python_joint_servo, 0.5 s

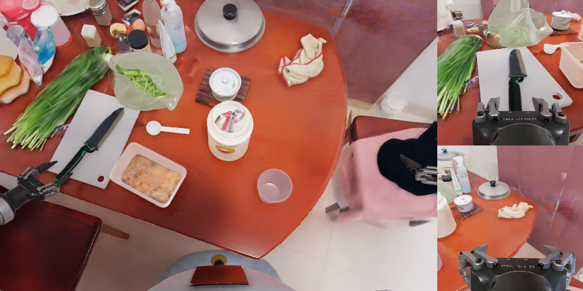R joints -124 42 90 113 42 -30 -48, 355 -470 264, 74 33 -58, 41 -91 0, 99. L joints 104 -43 -54 -82 -29 -1 52, 386 452 47, 68 -49 -54, -59 -81 0, 61. Camera 96 0 1020, 34 -1 -94, -2 -100 0
right.servo_j([-2.166, 0.738, 1.569, 1.968, 0.730, -0.519, -0.843])
right.gripper.move(0.099)
left.servo_j([1.809, -0.750, -0.950, -1.430, -0.499, -0.021, 0.904])
left.gripper.move(0.061)

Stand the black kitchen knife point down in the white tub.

right.gripper.move(0.100)
left.servo_j([1.730, -0.762, -0.871, -1.381, -0.473, -0.033, 0.882])
left.gripper.move(0.060)
